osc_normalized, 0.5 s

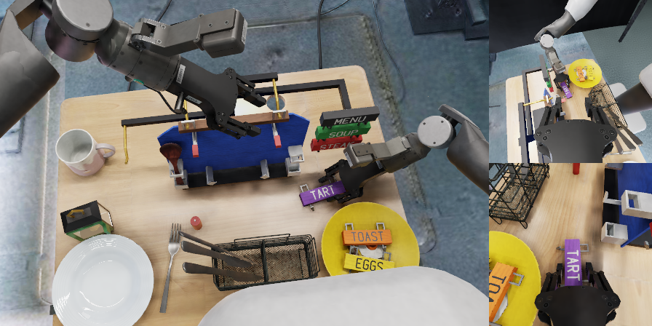R 345 -185 27, -13 75 -65, 98 18 1, 41. L 370 -9 384, -24 -77 -60, -96 29 1, 43. Camera 96 43 912, 36 -5 -93, -13 -99 0

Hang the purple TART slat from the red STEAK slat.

[-0.010, 0.052, -0.042, 0.003, -0.002, 0.004, -0.03, 0.000, 0.000, 0.000, 0.000, 0.000, 0.000, -0.20]
